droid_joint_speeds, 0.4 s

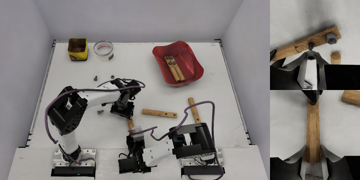R joints 97 112 50 -19 65 85, 90 21 21, 88 19 -43, 20 -98 -1, 27. L joints -47 104 67 -53 1 -115, 199 43 52, -1 1 -100, 95 -32 -1, 19. Camera -164 18 978, 49 0 -87, -1 -100 0

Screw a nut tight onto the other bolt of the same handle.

[0.00, 0.00, 0.00, 0.00, 0.00, 0.00, 1.00, 0.00, 0.00, 0.00, 0.00, 0.00, 0.00, 1.00]
